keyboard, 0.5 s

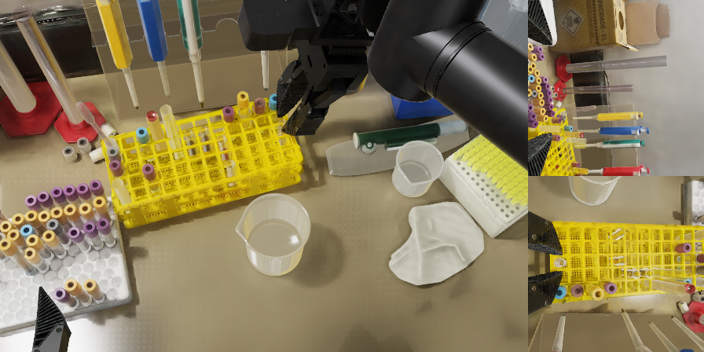R 30 746 427, -33 94 -8, -25 0 97, 21. L -262 614 179, -4 23 97, 100 4 3, 95. Camera 833, 0 91 42, 100 0 0

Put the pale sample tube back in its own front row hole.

R> f5
